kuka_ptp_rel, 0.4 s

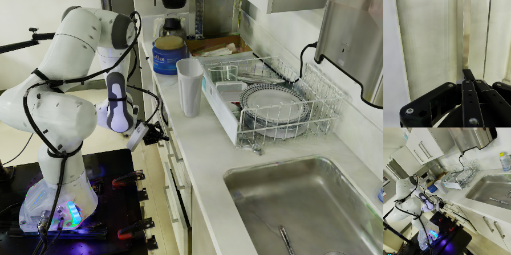R joints 58 56 7 -115 -111 122 78, 367 423 -111, 83 -2 -55, -55 4 -83, 0. Camera 157 -775 848, 21 77 -60, 96 -26 0

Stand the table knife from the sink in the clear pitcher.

PTP_REL {A1 1.68, A2 -5.49, A3 2.18, A4 -6.36, A5 3.20, A6 -2.66, A7 2.02}
GRIP(34.0)
